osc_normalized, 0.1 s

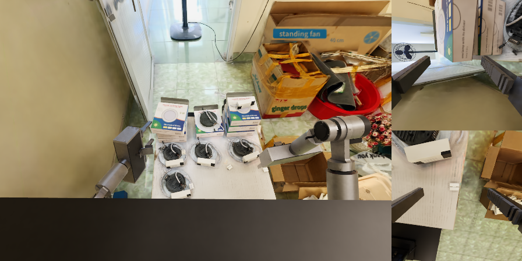R 420 -282 71, 14 3 -99, 21 -98 0, 92. L 505 175 158, 88 -22 -42, -42 4 -91, 71. Base. Head 0 57. Camera 145 -2 740, 54 1 -84, 1 -100 -1

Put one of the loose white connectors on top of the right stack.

[0.000, 0.000, 0.000, 0.000, 0.000, 0.000, -0.86, 0.000, 0.000, 0.000, 0.000, 0.000, 0.000, -0.51, 0.000, 0.000, 0.000, 0.000, 0.000]
